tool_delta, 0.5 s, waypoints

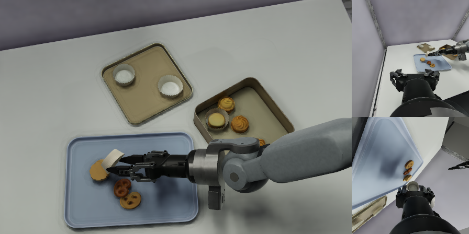R -131 932 303, -93 33 12, -34 -71 -62, 56. L -292 842 98, 5 60 80, 100 -1 -5, 102. Camera 1005, 0 91 41, 100 0 0

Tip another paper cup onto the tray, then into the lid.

R424478485520497618498
